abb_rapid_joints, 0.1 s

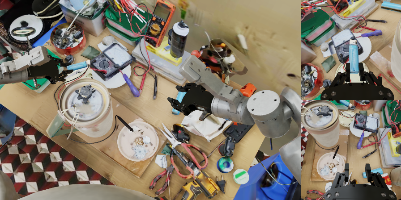R joints 77 28 -84 -93 56 34 31, 421 118 299, 6 77 -63, 100 -3 6, 34. L joints -83 104 123 -88 -52 -24 -28, 363 492 179, 76 -38 -53, -58 -76 -29, 17. Camera 126 11 937, 35 23 -91, 55 -84 0
T_ROB_R: MoveAbsJ [77.4,27.9,-84.2,-92.7,56.3,33.7,30.7], vmax, fine, tool0;
T_ROB_R: g_MoveTo 33.5;
T_ROB_L: MoveAbsJ [-83.3,104.1,123.5,-88.0,-52.4,-24.2,-28.1], vmax, fine, tool0;
T_ROB_L: g_MoveTo 16.9;

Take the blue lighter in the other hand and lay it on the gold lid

T_ROB_R: MoveAbsJ [77.6,29.1,-83.6,-91.6,58.8,36.2,32.4], vmax, fine, tool0;
T_ROB_R: g_MoveTo 33.6;
T_ROB_L: MoveAbsJ [-78.8,100.6,128.2,-84.2,-58.9,-29.7,-23.4], vmax, fine, tool0;
T_ROB_L: g_MoveTo 10.2;
